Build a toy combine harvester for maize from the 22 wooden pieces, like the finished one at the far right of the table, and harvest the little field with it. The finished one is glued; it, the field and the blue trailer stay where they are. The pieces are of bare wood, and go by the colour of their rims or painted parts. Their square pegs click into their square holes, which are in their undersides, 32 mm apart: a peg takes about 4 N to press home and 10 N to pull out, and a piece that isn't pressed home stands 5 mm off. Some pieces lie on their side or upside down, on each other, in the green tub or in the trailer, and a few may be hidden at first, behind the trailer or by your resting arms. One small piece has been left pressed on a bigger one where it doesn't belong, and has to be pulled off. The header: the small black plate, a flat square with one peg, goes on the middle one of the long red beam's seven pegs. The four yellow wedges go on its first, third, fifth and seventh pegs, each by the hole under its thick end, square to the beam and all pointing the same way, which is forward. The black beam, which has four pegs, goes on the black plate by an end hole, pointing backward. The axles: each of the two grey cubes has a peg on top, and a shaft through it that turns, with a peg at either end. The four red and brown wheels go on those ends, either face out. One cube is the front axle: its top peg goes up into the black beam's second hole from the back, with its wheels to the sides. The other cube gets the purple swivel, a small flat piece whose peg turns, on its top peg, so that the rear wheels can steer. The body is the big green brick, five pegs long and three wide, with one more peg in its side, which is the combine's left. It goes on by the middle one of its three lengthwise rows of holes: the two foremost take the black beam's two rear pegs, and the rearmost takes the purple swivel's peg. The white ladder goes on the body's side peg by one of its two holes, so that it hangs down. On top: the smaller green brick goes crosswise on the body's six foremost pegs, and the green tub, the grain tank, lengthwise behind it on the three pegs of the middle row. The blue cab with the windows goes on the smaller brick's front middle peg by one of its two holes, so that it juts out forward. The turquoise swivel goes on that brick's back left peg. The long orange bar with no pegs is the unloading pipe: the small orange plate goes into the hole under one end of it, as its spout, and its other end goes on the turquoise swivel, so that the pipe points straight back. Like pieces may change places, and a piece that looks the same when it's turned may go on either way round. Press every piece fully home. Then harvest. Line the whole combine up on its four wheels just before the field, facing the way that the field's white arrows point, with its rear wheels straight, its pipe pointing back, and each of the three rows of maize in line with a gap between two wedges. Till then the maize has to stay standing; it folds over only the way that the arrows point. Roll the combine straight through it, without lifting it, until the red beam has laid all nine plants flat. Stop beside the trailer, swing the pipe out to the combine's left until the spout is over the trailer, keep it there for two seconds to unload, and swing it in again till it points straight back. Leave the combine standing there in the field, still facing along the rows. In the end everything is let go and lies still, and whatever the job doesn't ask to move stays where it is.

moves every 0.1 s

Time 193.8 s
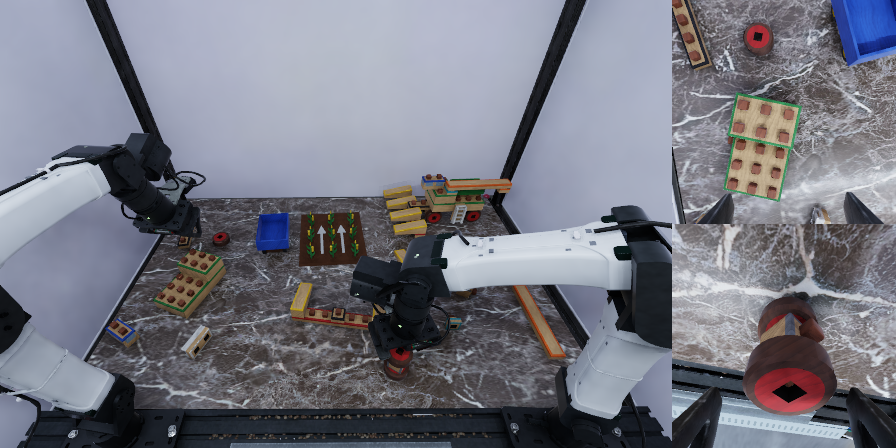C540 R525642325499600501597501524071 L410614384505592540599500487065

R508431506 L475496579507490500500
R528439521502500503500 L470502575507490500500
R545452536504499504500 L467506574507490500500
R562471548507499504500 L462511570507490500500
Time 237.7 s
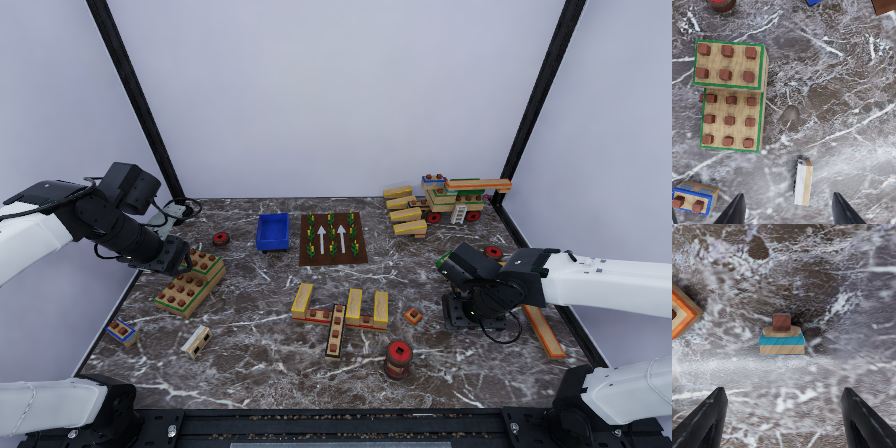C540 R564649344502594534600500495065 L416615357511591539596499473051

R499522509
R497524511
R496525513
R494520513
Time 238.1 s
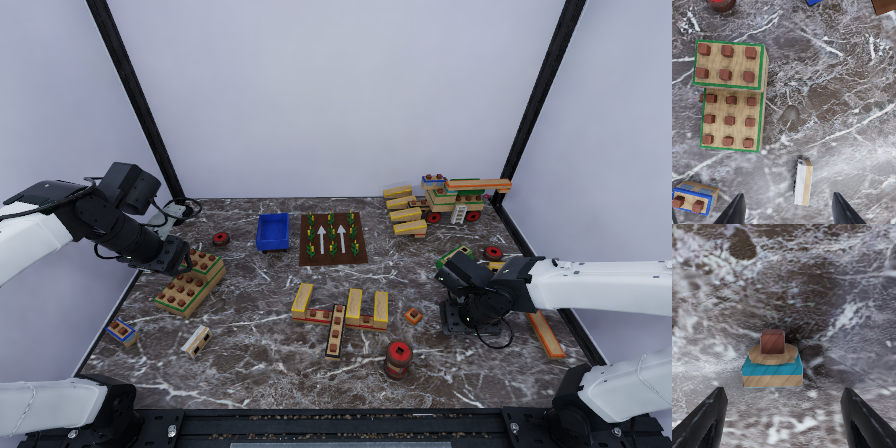C540 R565657346504594533600497496065 L416615357511591539596499473051

R494517512501499503500
R493509509501499503500
R493505506500499503500
R495501503500499503500
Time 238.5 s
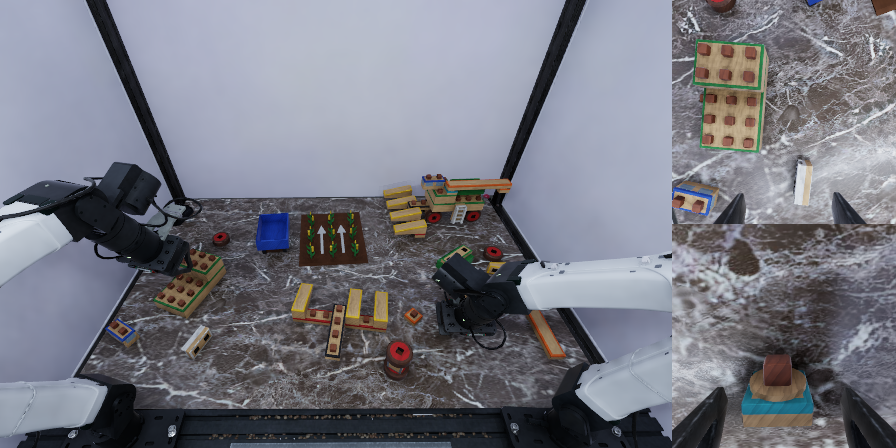C540 R564660348503594534600498496065 L416615357511591539596499473051

R496501501
R497501500
R498501500
R498501500
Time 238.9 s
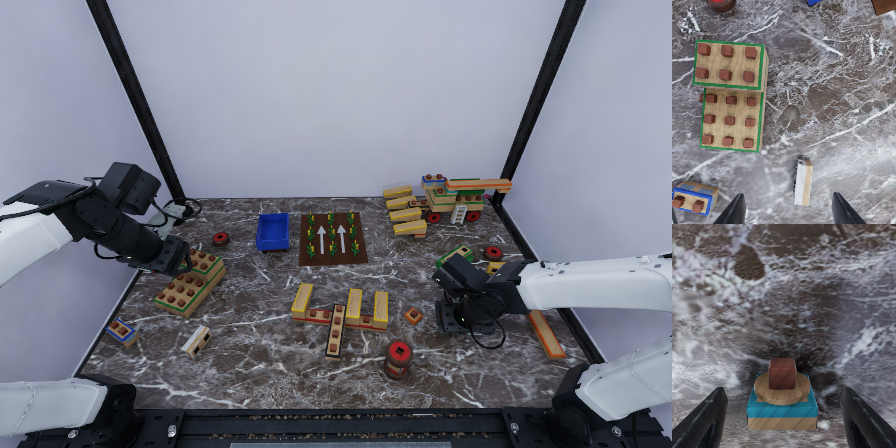C540 R564660349502594535600499496065 L416615357511591539596499473051

R498501499
R499501499
hold
hold
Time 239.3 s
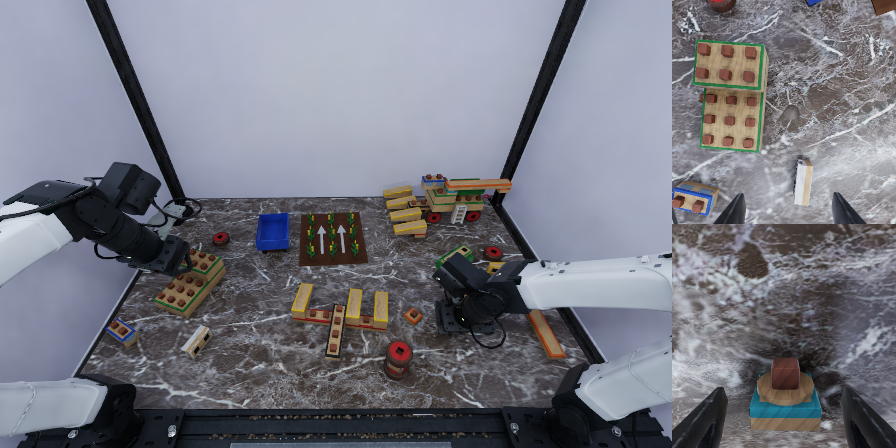C540 R563660349501594534600500497065 L416615357511591539596499473051

hold
hold
R500500500500501500460 L512497505497506497506
R500501500500501500460 L525494510494511493506
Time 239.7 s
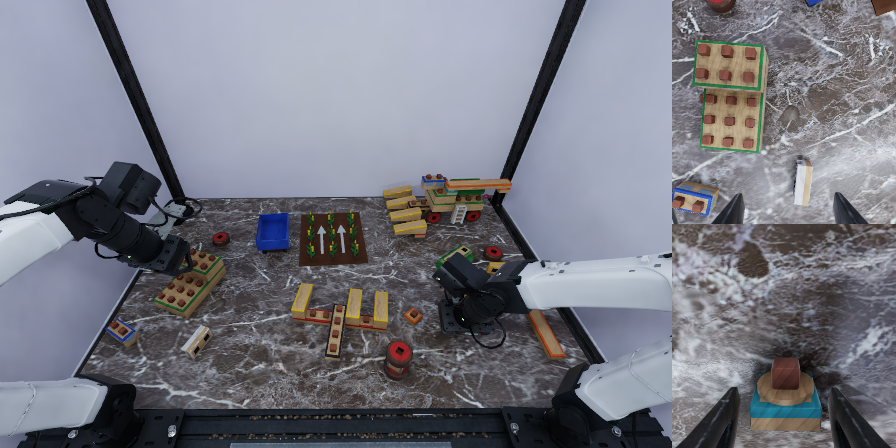C540 R563660349501594534600500497041 L417615358512592538596499472054

R500500500500501500460 L544489517490519488505
R500500500500501500470 L560488518486525483500
R500500500500500500470 L571488515484529479500
R500500500500500500470 L576488511483530477500
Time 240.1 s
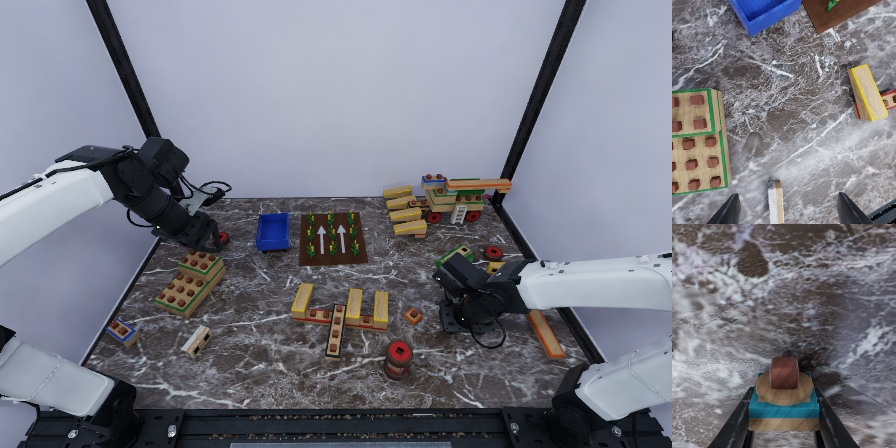C540 R563660349501594534600500497031 L429612367527592527590486458057

R497483502501499500490 L577490506482530474500
R495466504501498501490 L577489504482530473500
R477449515506491502490 L570493500483527474500
R459436527511483505490 L563495496484523475500
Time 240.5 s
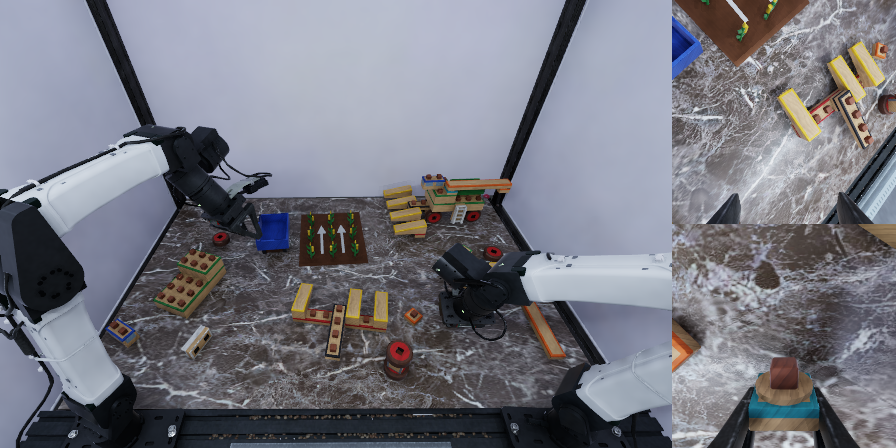C540 R560652351498593536600502499031 L453611375552585501568459439057

R442443533516476505490 L548501488488516482500
R435455534518471504490 L536504484492510487500
R427471533520469503490 L523501484495506491500
R420475537524468505490 L515499488497504493500
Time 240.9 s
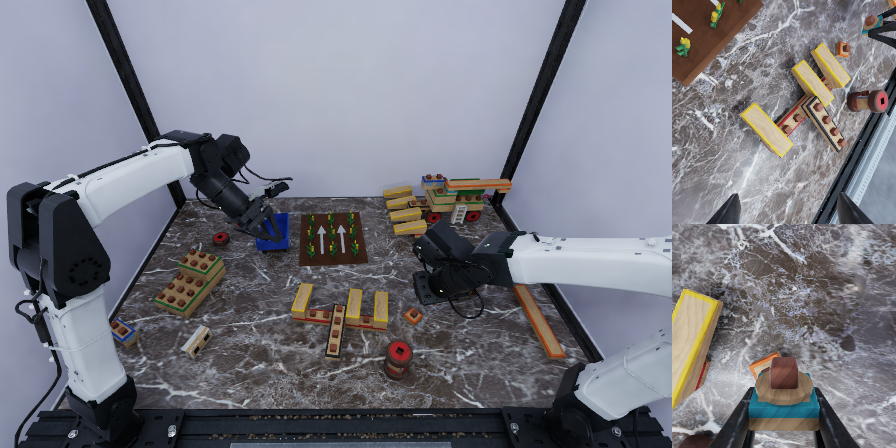C540 R543643360485588546597504525031 L463613374560580490557449436057

R411472538528468507490 L508498491497502495500
R405466538532468510490 L506498491497502496500
R400460533535468511490 L505498491496502496500
R399456529538468513490 L505498490496502496500
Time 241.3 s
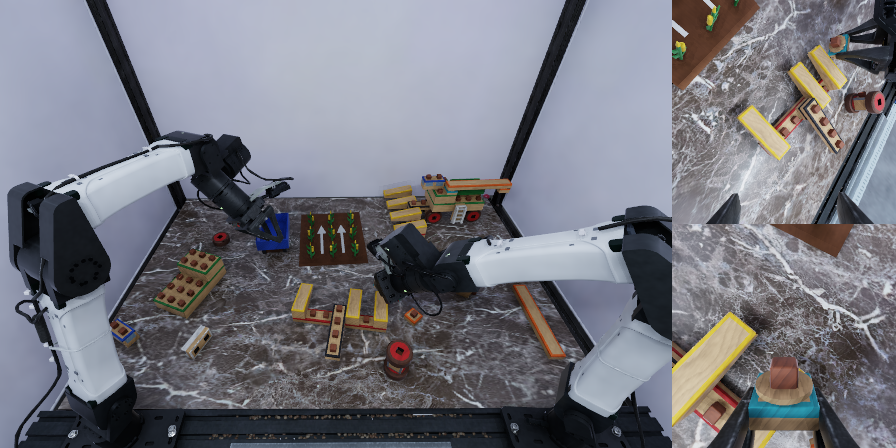C540 R519643367466576555584498554031 L463613374561579490556448436057

R398451522540469513490 L504499491496502497500
R398448517542470514490 L503500493497501498500
R403445509542473515490 L502499495
R410443503542476516490 L500499496
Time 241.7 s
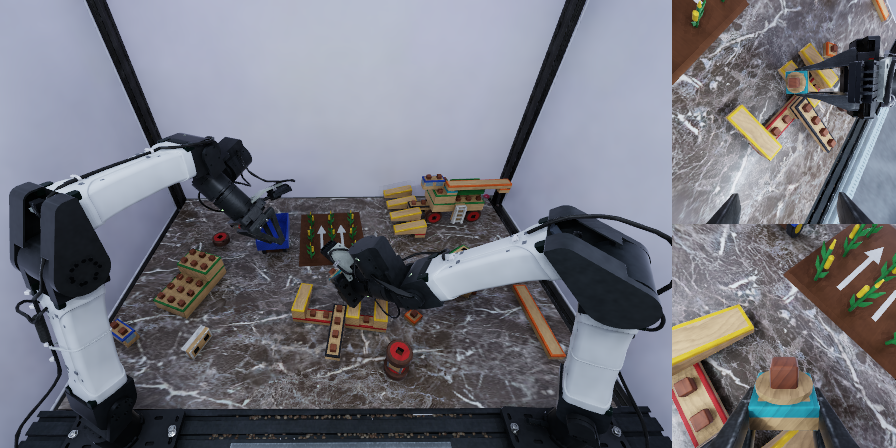C540 R493641370444555561564483575031 L464613372563577487554445437057

R428445499536481515490 L499498498
R442446499531486515490 L499498499
R462450501523492513490 L499498499
R475455503516495512490 L499498499
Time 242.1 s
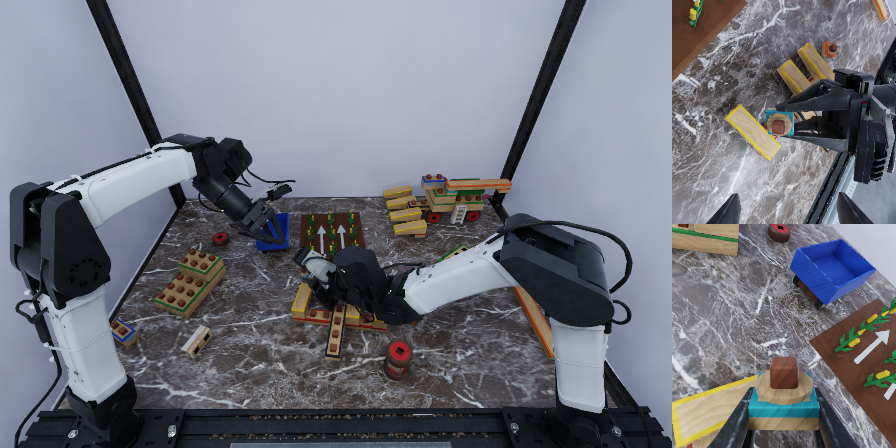C540 R479636369432538563555469578031 L465613372563577486554444437057

R483461503511498510490 L499498500
R487466502508499509490 L499498499
R488470502507499508490 L499498500
R489472501506499507490 L499498500
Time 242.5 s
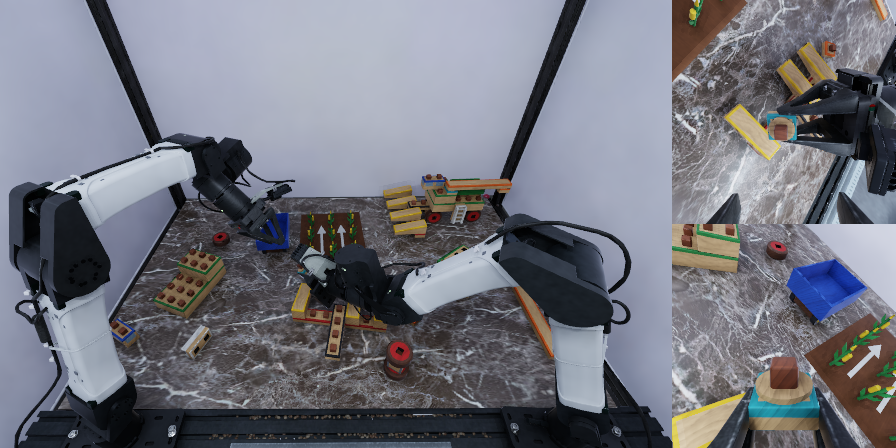C540 R478633369430533563554467577031 L464613372563577486554444437057

R490475501505499506490
R494483500503500504490
R498492500
R501498500
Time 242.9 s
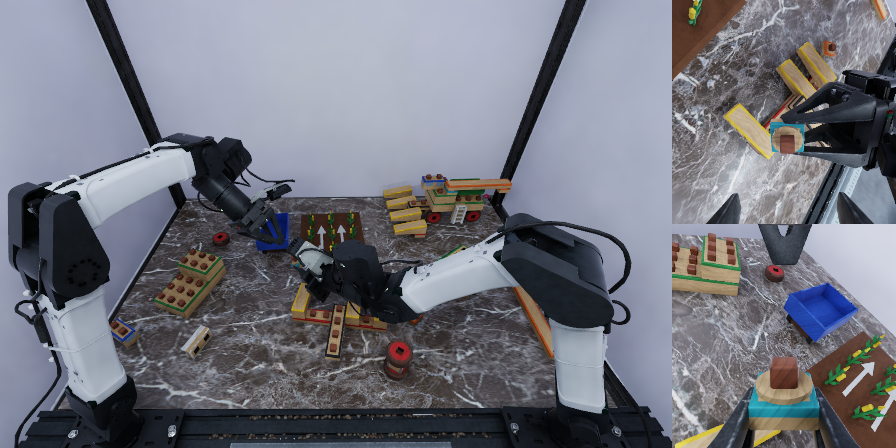C540 R475627370428527564556467576031 L464613372563577486554444437057

hold
hold
L506509500501500500500
L512518499502501499500
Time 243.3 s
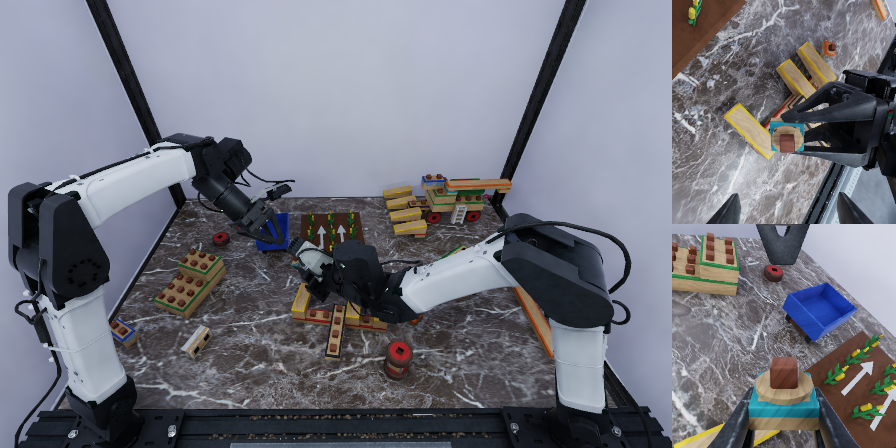C540 R475627370428527564556467576031 L464613371563577486554444437057

L519526498
L523530500
L522523503503499499500
L519518505503498499500
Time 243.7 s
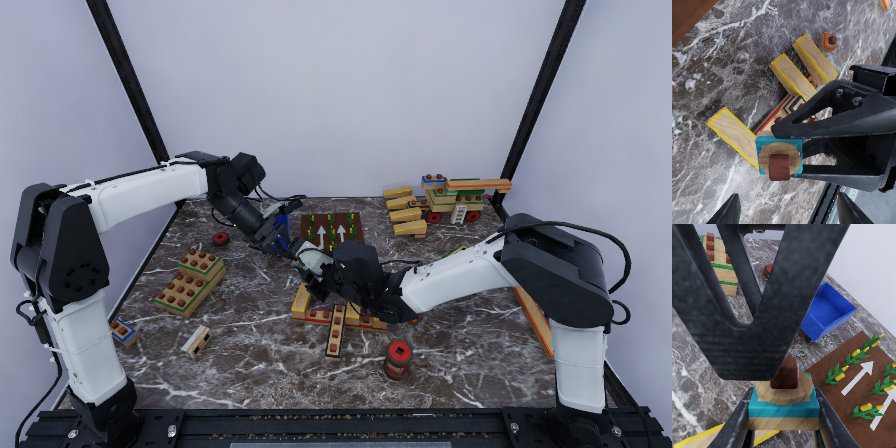C540 R475627370428527564556467576031 L470620368563576484552443436057

L512511508503498499500
L506509508503498500500
L502507508502498501500
L501508506
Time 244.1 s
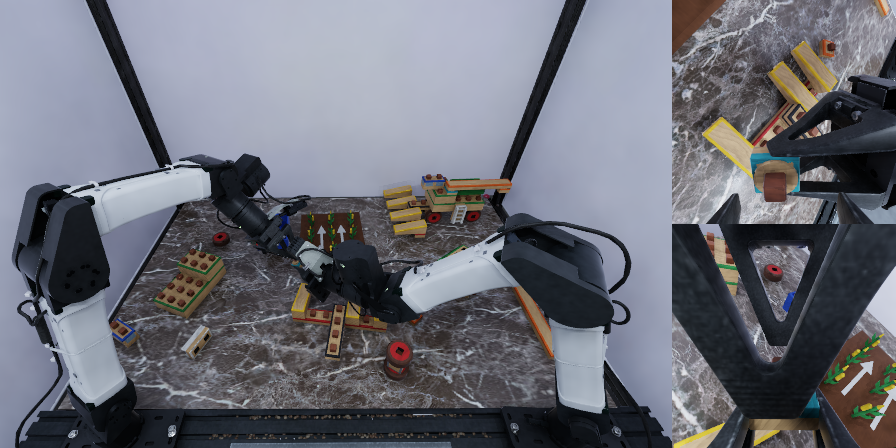C540 R475627370428527564556467576031 L473621368564576485552444436057

L501508505
L501508505
L501507505
L500507503
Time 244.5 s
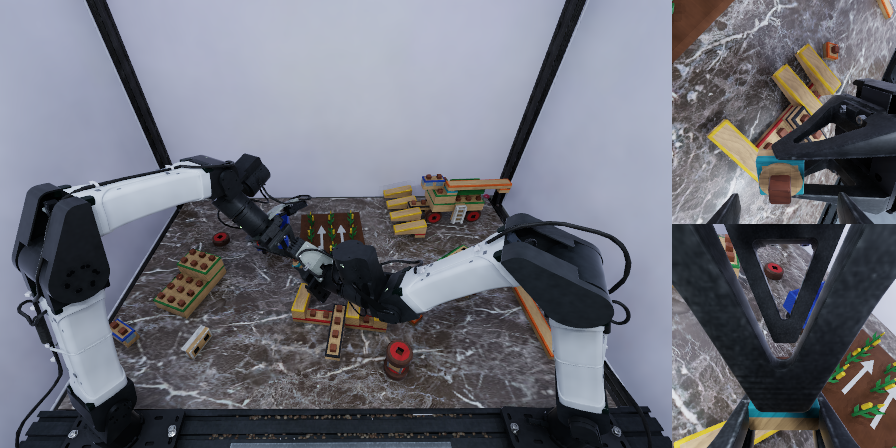C540 R475628370429527564556467576031 L473622369564576487553445435057

L500506502
L500505501
L500504500
L501504500
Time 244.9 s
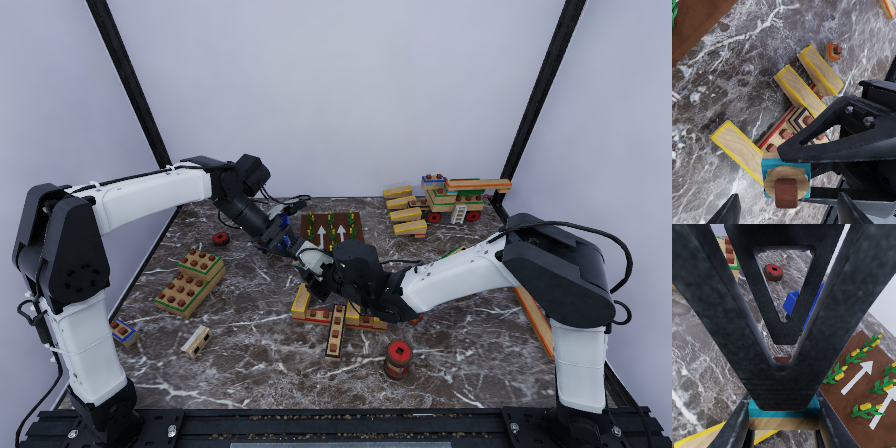C540 R475627370428527564556467576031 L473622370563576488553445435057

L501504500
L500503500
hold
hold
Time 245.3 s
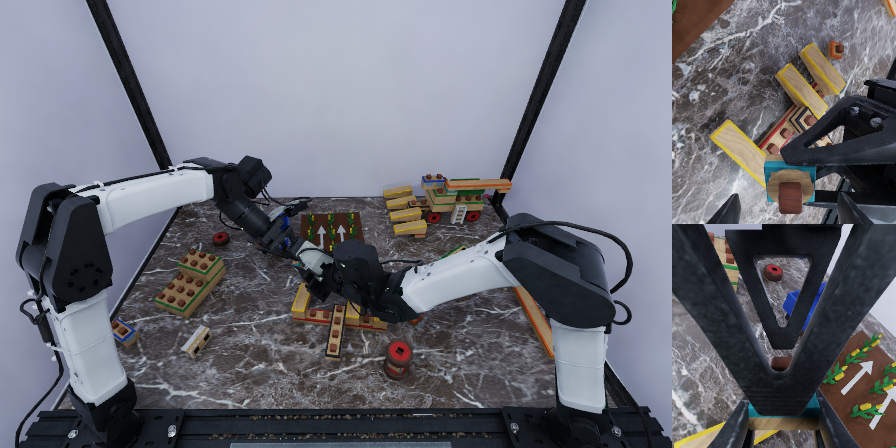C540 R475627370428527564556467576031 L473623370563577487553445436057

hold
L500499500500500499460
L500499500500500499460
L500499500500500499460
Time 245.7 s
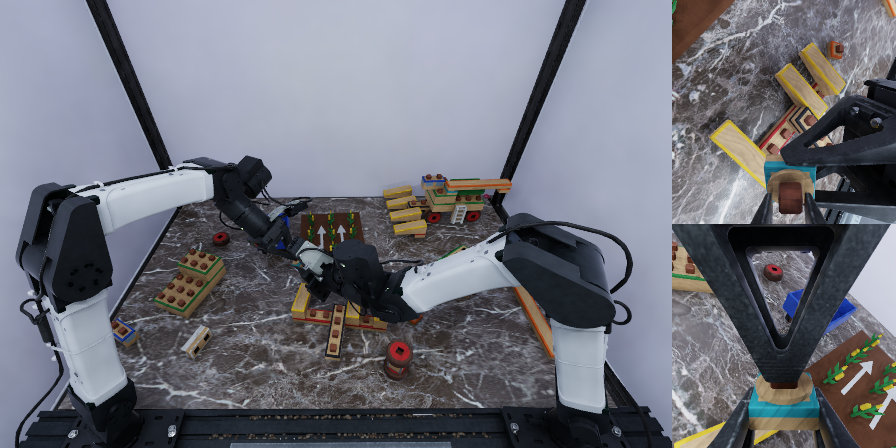C540 R475627370428527564556467576031 L473623370563576487553445436016

L500499500500500499481
L499499500501500500489
L499499500501500500489
L499499500501500500489
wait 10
R500499500500500501514
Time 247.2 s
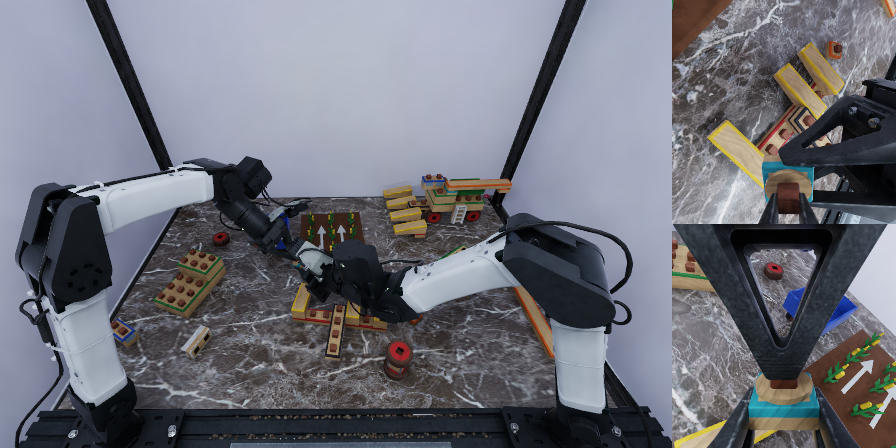C540 R475627370429527564556467576031 L473623369563576487553445436012

R499499500500500501514
R500499501500500501513
R500501500 L501498500
L501497499
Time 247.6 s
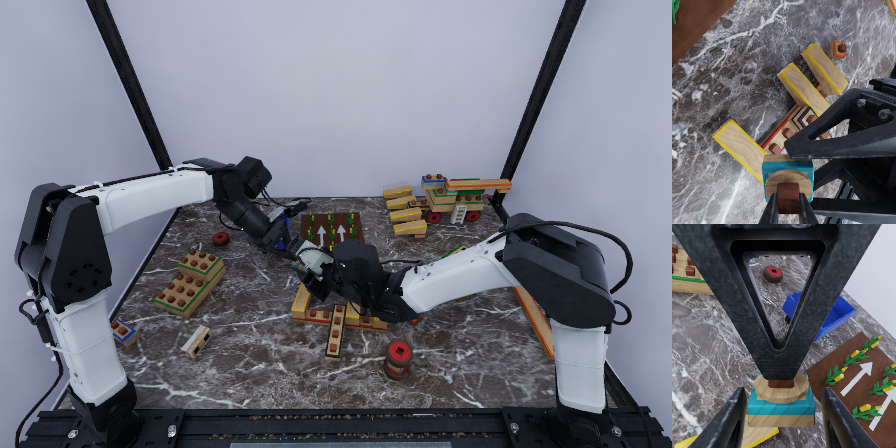C540 R475627370428526564556467576043 L473624370562577488554446435012

R500502500 L501498499
R514498489 L501498499
R527493477 L501498499
R548485490495504496500 L502498499
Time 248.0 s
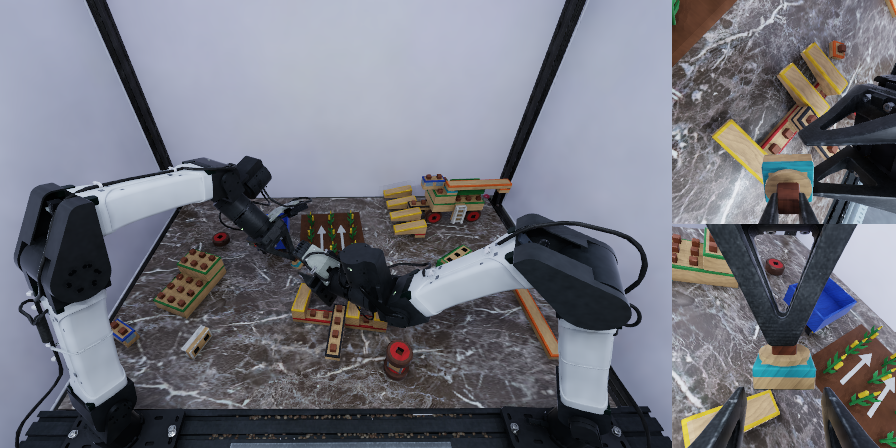C540 R480627366428528564555467577043 L473623370563577488554446435012

R558472510492509494500 L501499499
R567475532487514491500 L489502508500497503490
R577494542482517486500 L477505518501494506490
R581516536477517482500 L458509529503491512490
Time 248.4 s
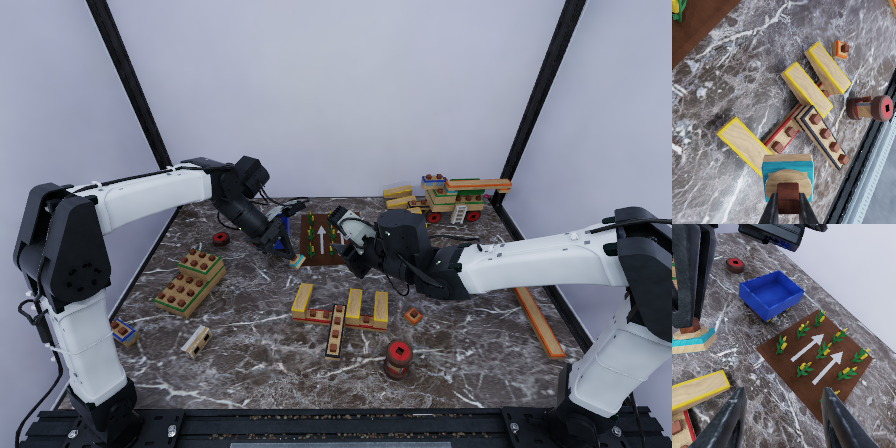C540 R500613375439533572566471570043 L470624371562578489557447437012

R580525527474515482500 L442512539505488518490
R582523514472515484500 L432513541506488522490
R585517506472515487500 L428514538505489524490
R586513495472516489500 L424518531502490525490
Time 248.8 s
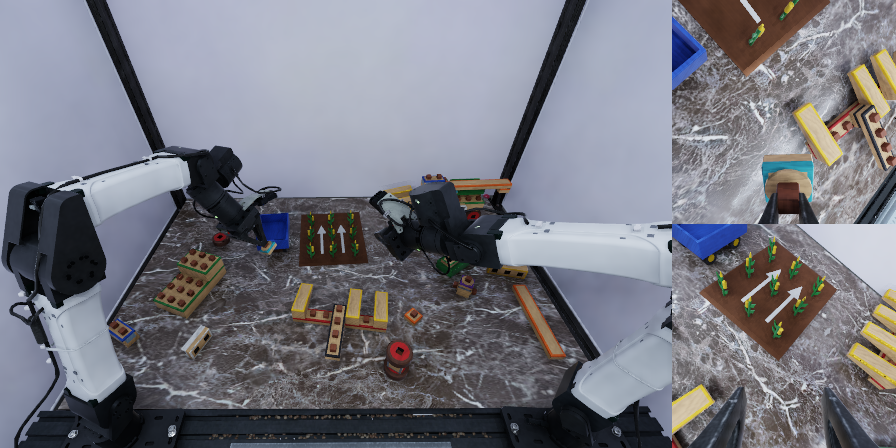C540 R523615383455552572573476563043 L453624382551586501571458443012

R587512486471517491500 L421520526499491526490
R585513475470518492500 L419521520497491527490
R584513467469518493500 L418519516496492527490
R581513456468518495500 L416516509494493527490
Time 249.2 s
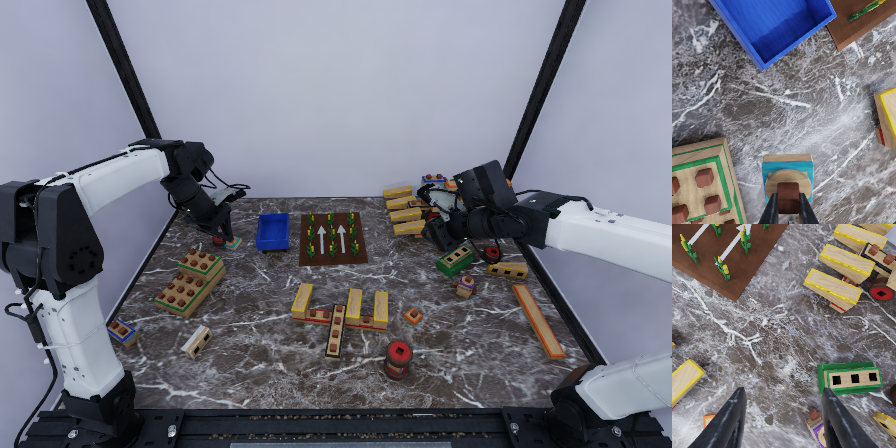C540 R552614380473571566586486550043 L428627390529595508586477454012

R579512447468519496500 L415513505493493526490
R569512441469518498500 L421511501492494525490
R559511438470517499500 L428510496491496523490
R543511444474513499500 L448515495491498518490
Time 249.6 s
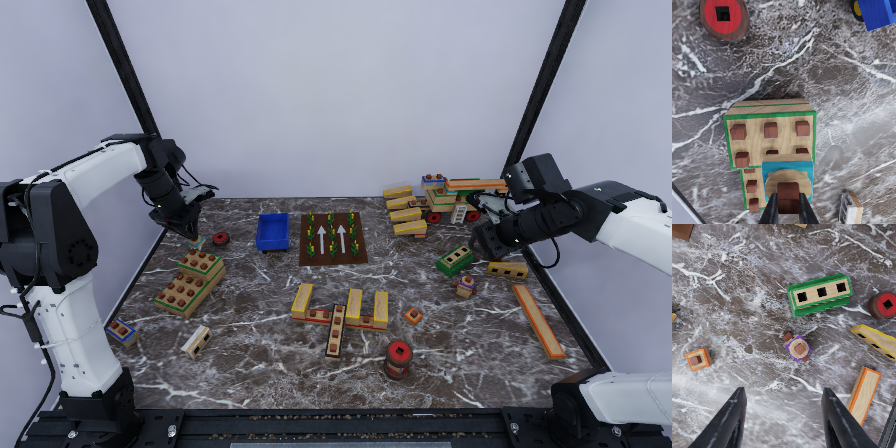C540 R574613367486583554594494533043 L406627391510599507593494463012

R531511452477510500500 L464521496492500513490
R517510466482506500500 L477523497493501509490
R509508477486503500500 L482525498494502506490
R503506486490501499500 L484525497494502505490
